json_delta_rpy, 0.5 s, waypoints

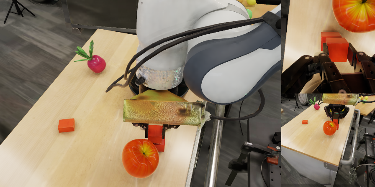R 465 62 56, 1 1 -100, 98 22 1, 33. Camera 389 438 549, 20 -69 -69, -96 -28 0

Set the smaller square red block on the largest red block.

{"arm": {"position": {"x": -5.1, "y": -3.5, "z": -1.2}, "rotation": {"roll": 0.0, "pitch": 0.2, "yaw": 0.3}, "grip": 0.00}}
